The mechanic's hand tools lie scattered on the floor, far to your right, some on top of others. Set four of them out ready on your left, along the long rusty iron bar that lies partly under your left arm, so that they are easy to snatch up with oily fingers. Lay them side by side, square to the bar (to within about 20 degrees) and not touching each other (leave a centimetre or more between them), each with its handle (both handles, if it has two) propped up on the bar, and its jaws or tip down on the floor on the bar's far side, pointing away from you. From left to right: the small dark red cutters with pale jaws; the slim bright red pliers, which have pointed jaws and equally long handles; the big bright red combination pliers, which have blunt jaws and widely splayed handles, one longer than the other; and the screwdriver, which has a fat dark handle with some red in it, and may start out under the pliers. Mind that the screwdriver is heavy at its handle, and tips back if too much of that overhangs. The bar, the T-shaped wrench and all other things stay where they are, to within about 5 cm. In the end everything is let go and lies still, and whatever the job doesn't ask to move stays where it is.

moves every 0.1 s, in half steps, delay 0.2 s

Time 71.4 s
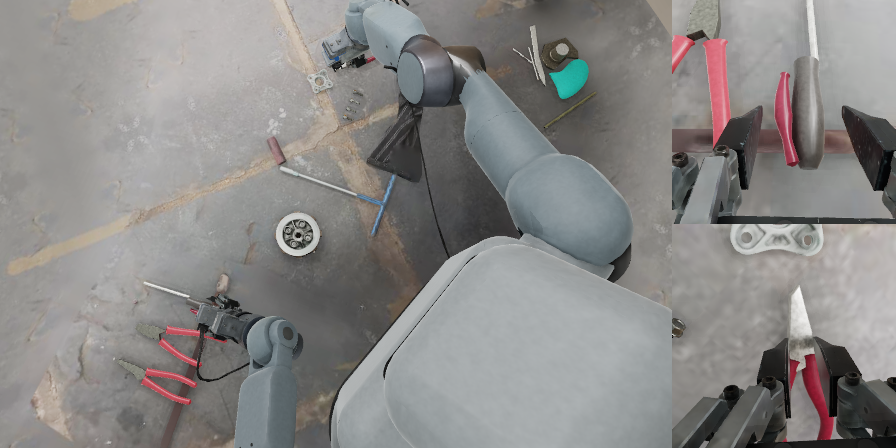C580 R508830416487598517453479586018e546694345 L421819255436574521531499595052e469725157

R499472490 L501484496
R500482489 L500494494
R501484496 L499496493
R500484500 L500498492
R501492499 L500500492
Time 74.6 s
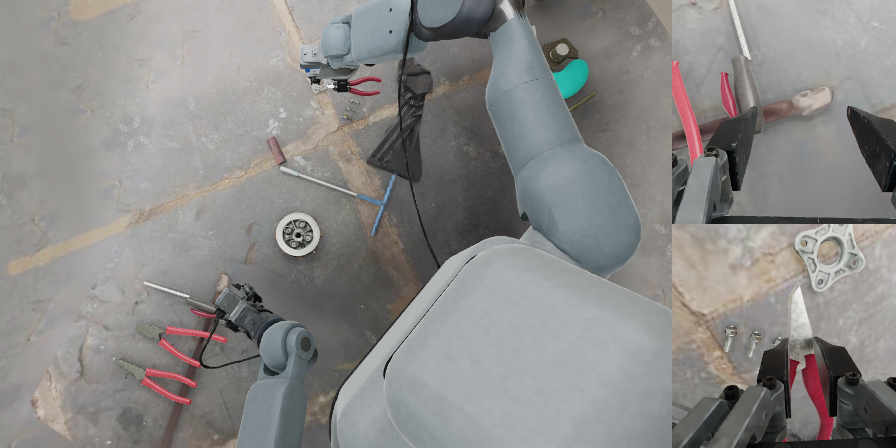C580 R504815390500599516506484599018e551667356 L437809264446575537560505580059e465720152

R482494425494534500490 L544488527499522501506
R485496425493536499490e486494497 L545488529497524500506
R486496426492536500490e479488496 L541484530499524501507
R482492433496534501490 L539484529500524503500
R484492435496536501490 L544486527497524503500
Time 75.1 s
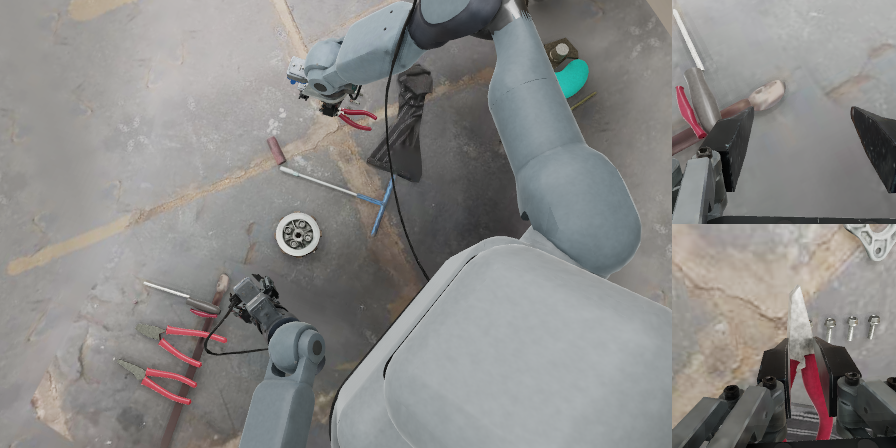C580 R500813373506599510539489591018e551667356 L447806271453576545575508565065e463720153

R485494428494536500490 L541486527497522503500
R485494428494536500490e490498499 L542484531500524503500
R485494428494536503490e493500499 L544486530500524503500
R482492431496534501490 L542486526499524504506
R485492431496534501490 L541486527497524503506
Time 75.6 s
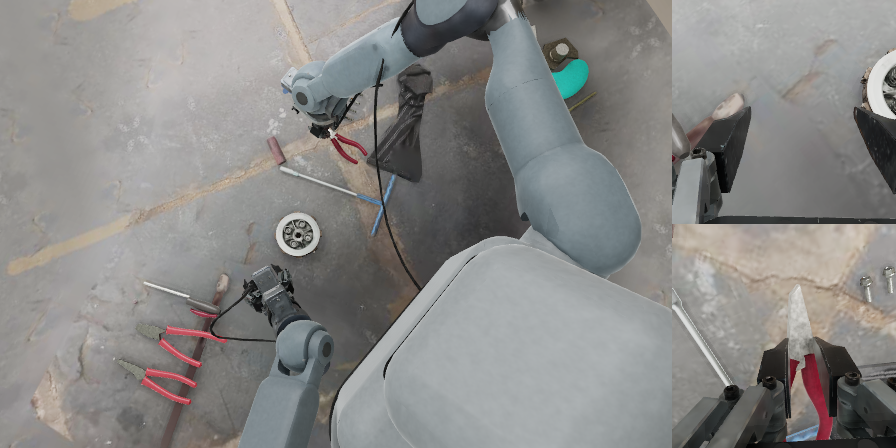C580 R497811357508600505568491573018e551667356 L458803277461576552587511548067e460719155

R485494428494536503490e528534500 L542486529499524501506
R486494424494536503490e540546500 L541484530500524503500
R486494424493538504490 L544486527500524503500
R484494421493536504490 L545484529500524503500
R486492426494536503490e531550492 L544484530500524503505
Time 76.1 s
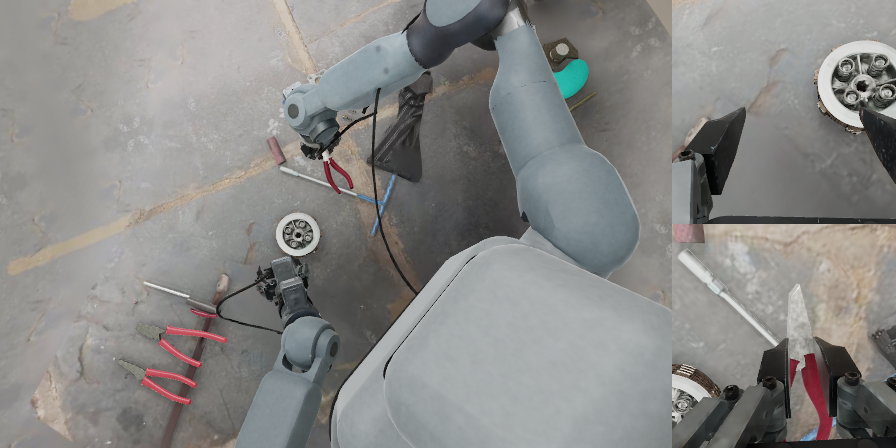C580 R493809341506600500588495546018e555673355 L468800283471576558595515528074e457718158

R488494428494536503490e540562489 L544484530501522504505
R486494424494538506490 L542486529501522504505
R485492422496538504490 L546488527500524503500e464490538
R486492426494534503490e526556480 L541486527500524503500e459486544
R486492429494532503490e531566475 L539484529501524504500
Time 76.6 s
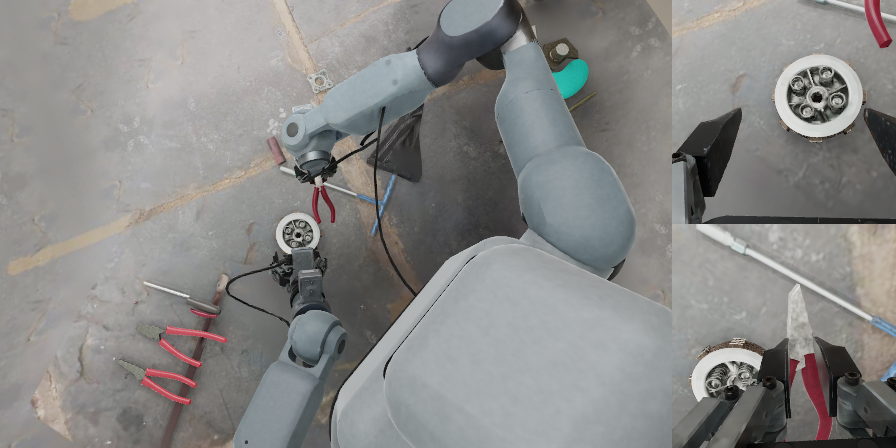C580 R490807325502600496599498513018e561683353 L479798289481576562598518508079e453718164

R491496445496526504490 L535492527501522504500
R493498465497514503490 L531502526500518503500
R496498482499506501490e519532485 L513520524500510503500e483498542
R497500489e521536482 L503530523e484498541
R500502489 L497526514
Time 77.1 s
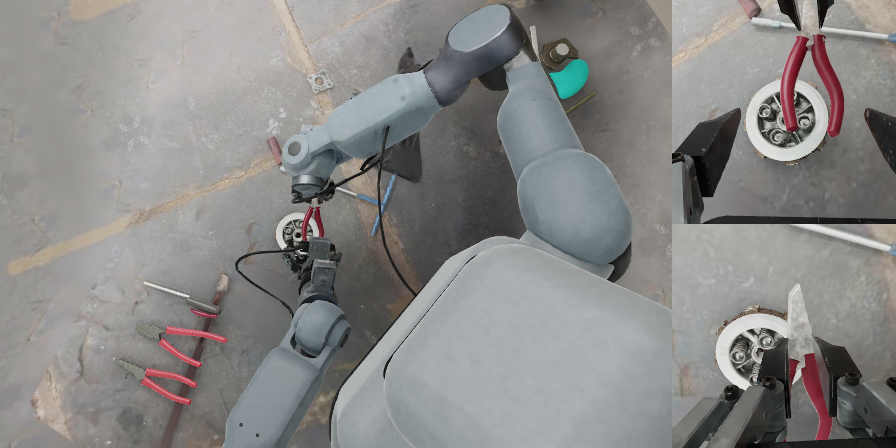C580 R488805315500600495600500496018e565692350 L487797296490575565598520493079e447717172

R500500494 L499520510
Re517526486 L499518510
Re520534480 L499518510e488496525
R500502492 L499516510e484492527
R499500493 L496512510
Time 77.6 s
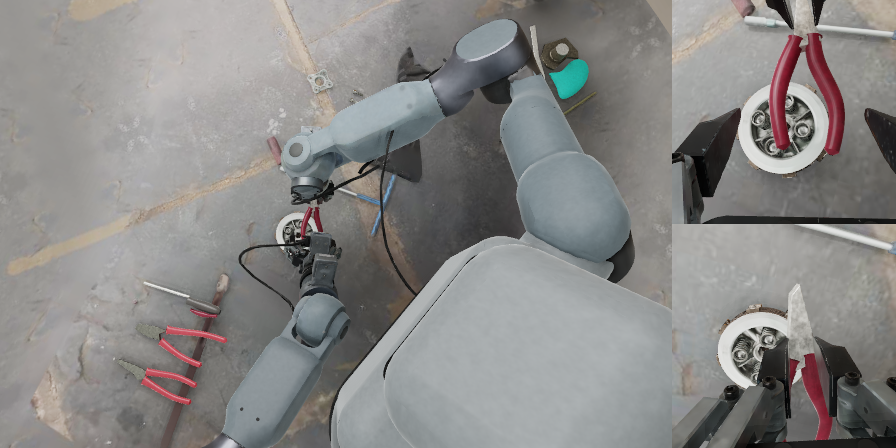C580 R488805315500600494600500495018e568698347 L486803298490575565598520493079e446717177

R499500496 L497512508
R499502496e511522486 L500514508
R499502496e513526485 L501510507
R499502490 L500504503500500500460e489492517
R499500496 L501500501500500500460e486488517
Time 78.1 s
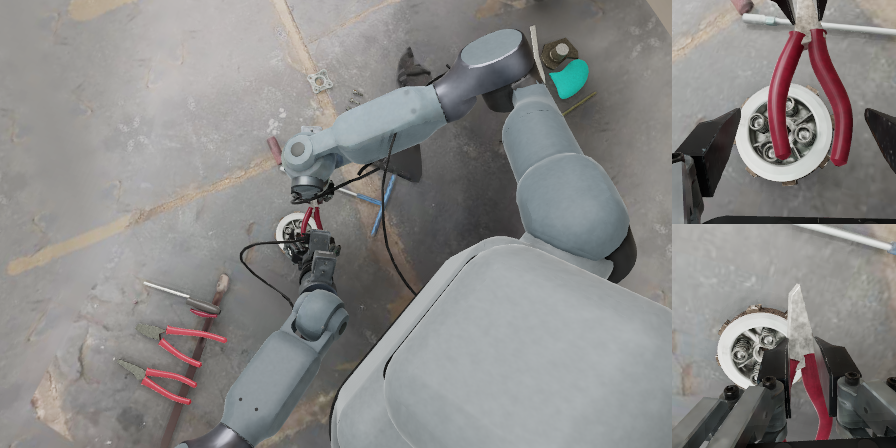C580 R488805315500600494600500495018e570701345 L486806300489575565598520492079e444717181

L500498503501502501460
R501502496 L499498504501502501460
R501502496e506512492 L499498504500500500460
R501502496e506510492 L499498504500500500460
R501502496 L497498503
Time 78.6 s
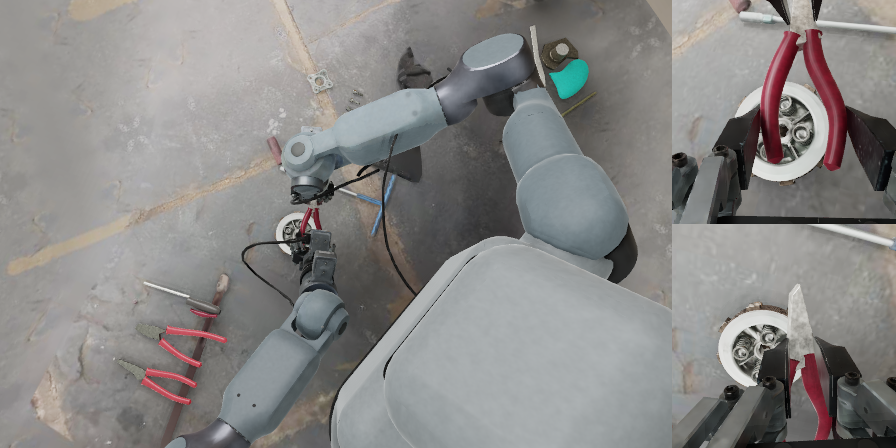C580 R488805315500600494600500495017e571703344 L486806300490576565598520492053e443716183

L496496504
L497496506
L497498506
L496496504
L497496506
L497496506
L496496504
L497496506
L497496506
L496496504
L497496506
L497496506
L496496504
L497496506
L497496506
L496496504
L496496504
L497496506
L497496506
L497496506
L497496506
L497496506
R499498499500500500532 L497496506
R499498499500500500532 L497496506
R499494504500500500526 L499498504
R500490514500502500509
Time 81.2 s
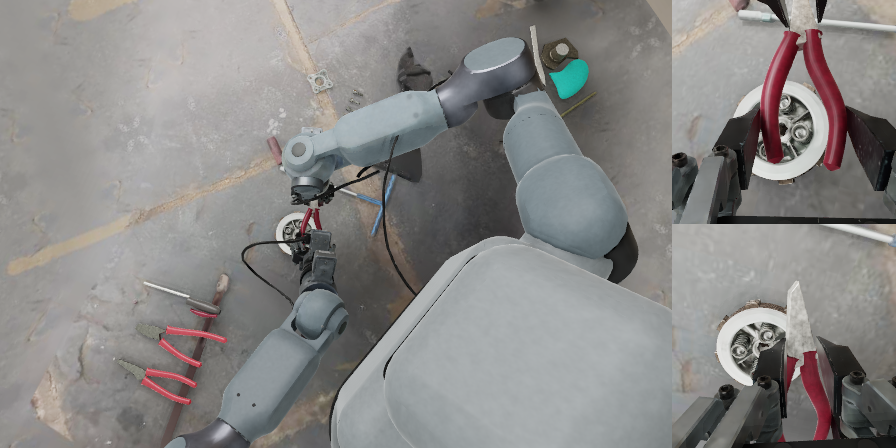C580 R488805313500600493600500495039e572703344 L486806300490576564598520492053e443715183

R501476524501500501500 L496500493500498500490e490490504
R501464535 L492500489e489488503
R504462541504498501500 L483502474500494500490
R508466545504494501500e523486509 L476504462500488497490
R515478550503490500500e528488506 L471508447499484496490
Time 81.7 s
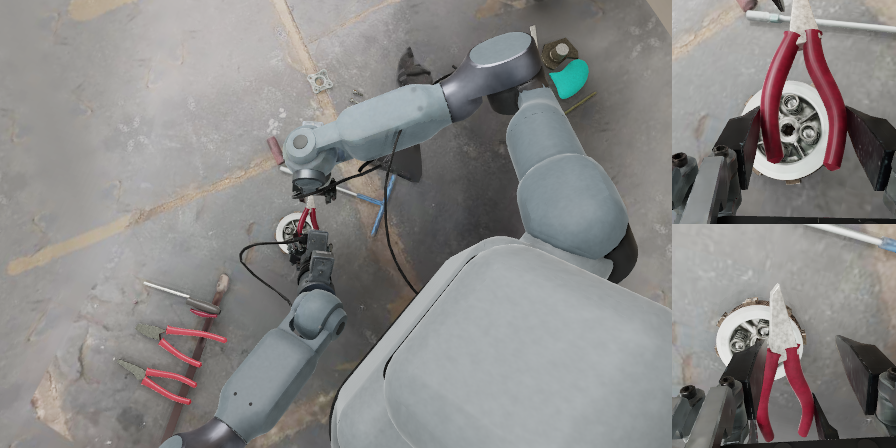C580 R489800316500600492600500497048e574701345 L483805299487575565598521495053e442714182

R519490551501490501500 L464506443499482496490
R526496550503490500500 L462506442497482494490
R529496553503490500500 L464504443499482496490
R525496551503490500500 L462502445499480496490
R524494553503490500500 L462506442499480496490
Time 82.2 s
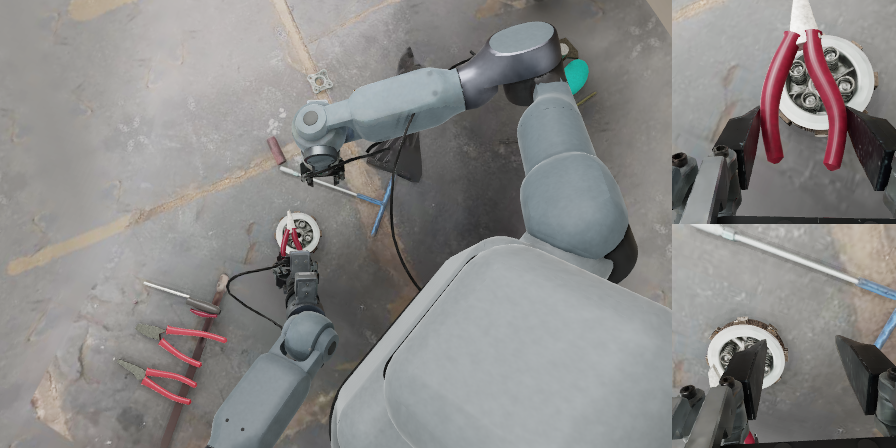C580 R495797326501600492600500508048e580697347 L472807285479576561598518510053e441710171

R524496553503490500500 L461504443499482496490
R525496557504490501500 L462506442499482496490
R522496551504492501500 L461504443499482496490e513484451
R521496547503492500500 L462506442499482496490e513484451
R512498535 L461506443499480496490
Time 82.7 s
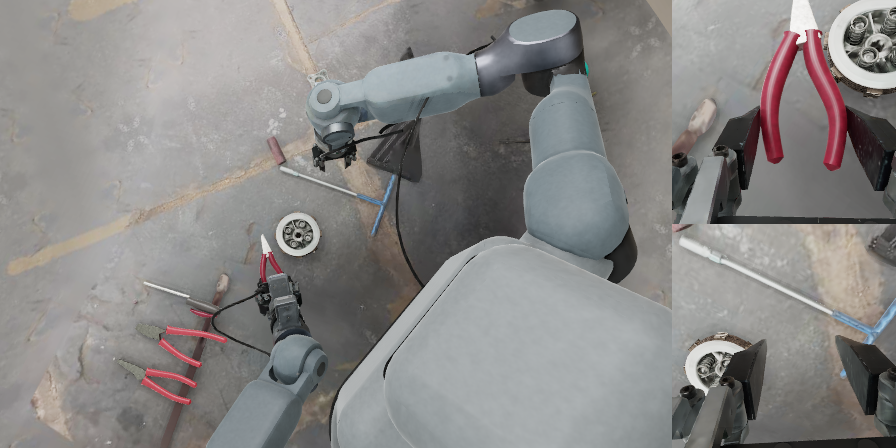C580 R501796335501600492598500518048e586693349 L461808271472578556595515527053e441705160

R510498530e510500499 L462506445499480496490
R503498520 L461504443500482497490
R503500517 L459504442500482497490
R503500514 L461506440499482496490
R501500513 L461504443499482496490
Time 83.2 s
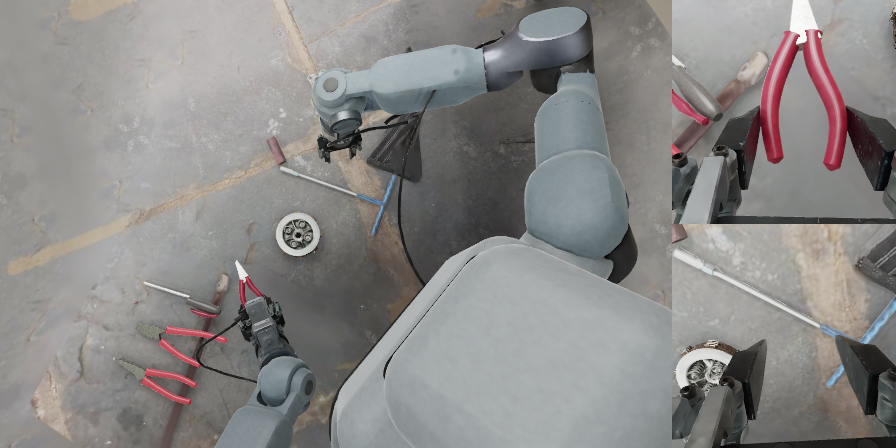C580 R503796339501600492598500521048e588692349 L450809257465579550589513543053e443700150

R501500513 L461504443501482496490e512478463
R501500513 L462504445501482496490e514478463
R501500513 L461508440499480496490
R501500513 L457506442500480497490
R501500510 L457506442500482497490
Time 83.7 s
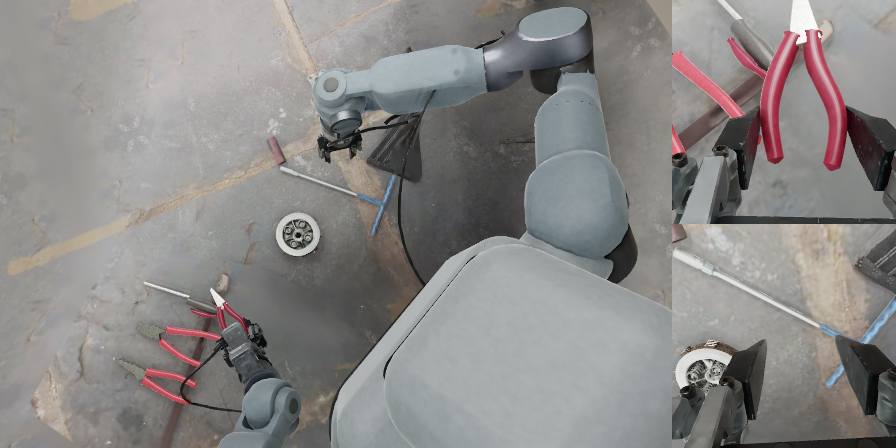C580 R503796339501600492598500521048e588692349 L439810243459580544581509558053e444693143

R500500508 L458508440500482497490
R500498506 L458506440500482497490
L458506440500482497490
L455506440500482497490
L457506442500482497490
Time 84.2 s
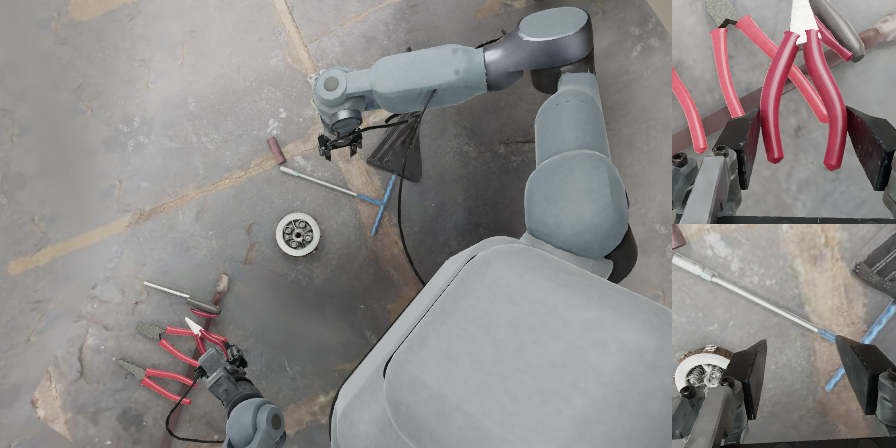C580 R503796340501600493598500520048e588692349 L428811229454581538570507571053e445687138

L455506440500480497490
L458506440501480496490e509480480
L455506440501482499490e511480480
L455506437501482499490
L457506439500482497490
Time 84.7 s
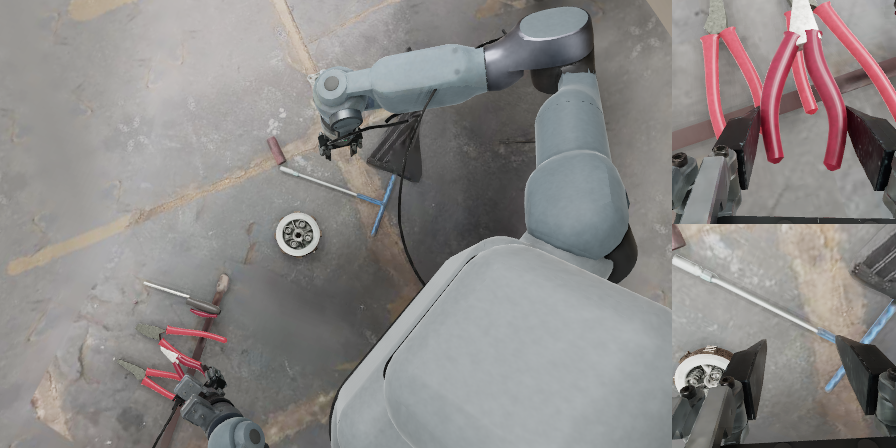C580 R503796340501600493598500520048e588691349 L416812215451582531557504582053e445681134

L454506439500482497490
L454504442501480499490
L455504437501480499490
L458506440501482499490
L457506442500484500490
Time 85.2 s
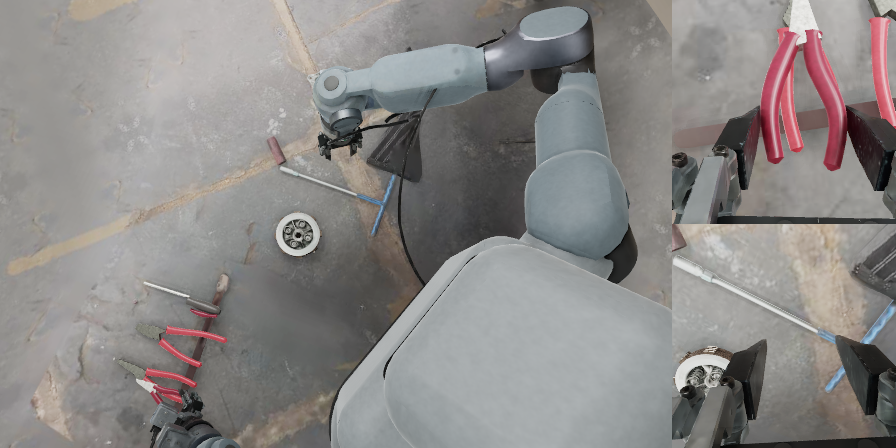C580 R503796340501600493598500520048e588691349 L406813201449582523542500591053e446677132

L472504463500490500490
L480512472500492500490
L483522474501492499490
L485522473500494500490
L490520482
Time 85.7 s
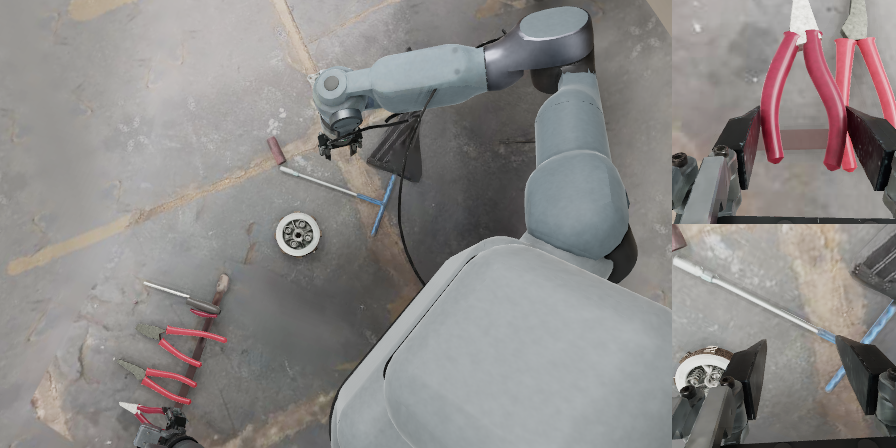C580 R503796340501600493598500520048e588691349 L398816192447583519532499595053e446676131

L496522490
L500520494500498497490
L500518492
L499516493e510516499
L499516496e510518499
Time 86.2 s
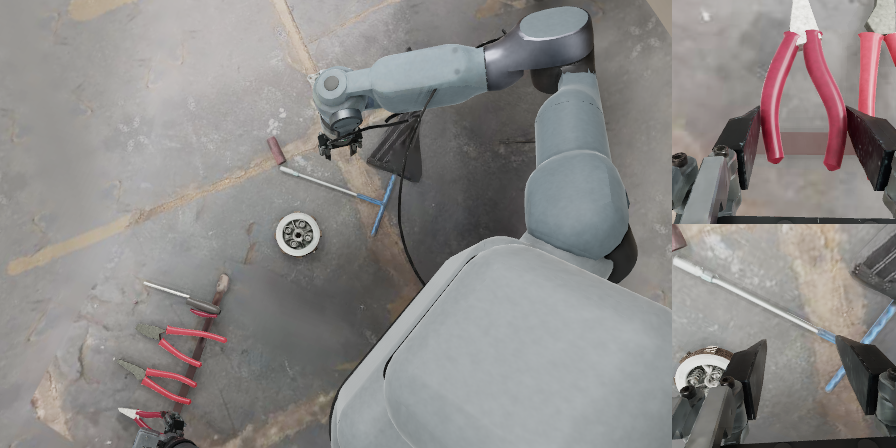C580 R503796340501600493598500520048e588691349 L397821190447583518530499595053e447679132

L501516493
L503512494
L501506496
L503504497
L503502497
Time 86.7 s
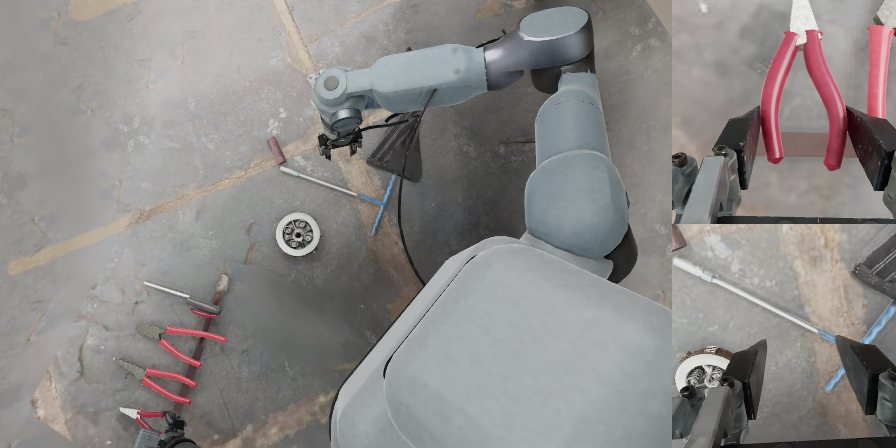C580 R503796340501600493598500520048e588691349 L396823190447583518530499595053e448682132

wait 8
L501510499
L503518497
L506528497
L504534496
L503528497
L500520497
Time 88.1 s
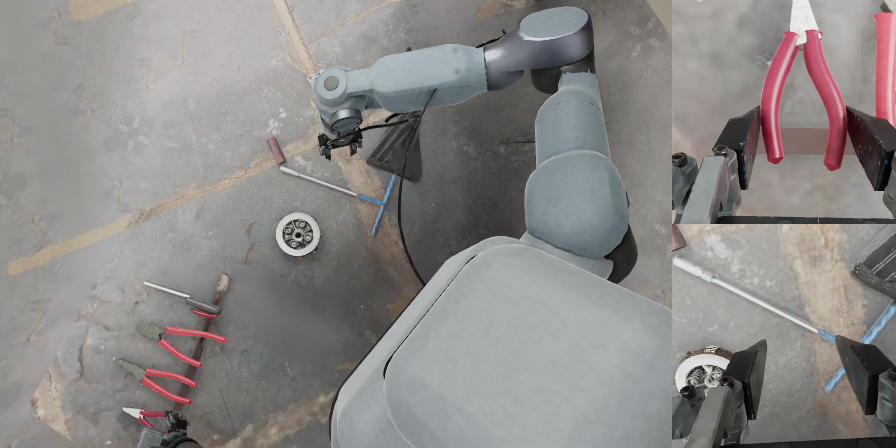C580 R503796340501600493598500520048e588691349 L397828189447583518531499595053e449685133

L499510499500498503518
L500504500501500501518
L503502500500500500516
L501504499499500499505
L503494500
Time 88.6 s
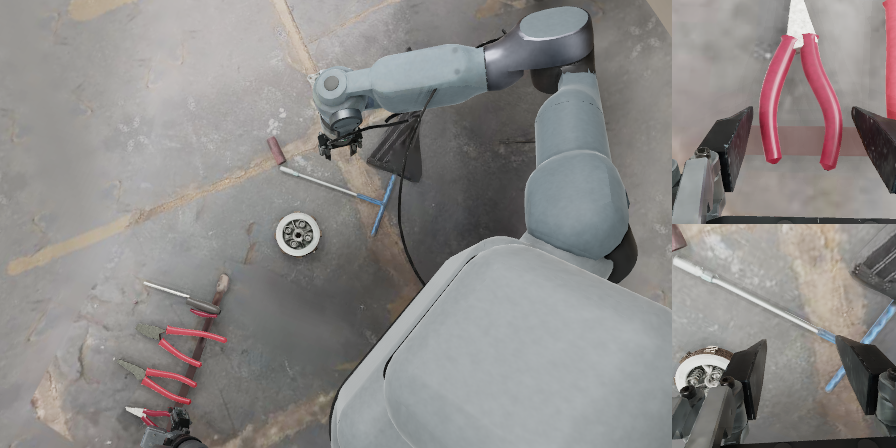C580 R503796340501600493598500520048e588691349 L397831189446582518530499595068e449687134

L501486501
L501464501
L503450503
L504440504
L507438507
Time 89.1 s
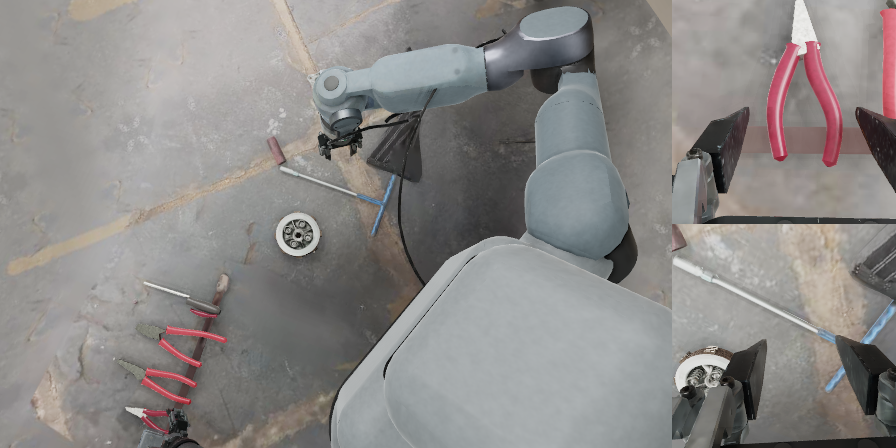C580 R503796340501600493598500520048e588691349 L396824188446583517530500595069e448682132

L507438507
L506442509
L507460507
L507474507
L506490503
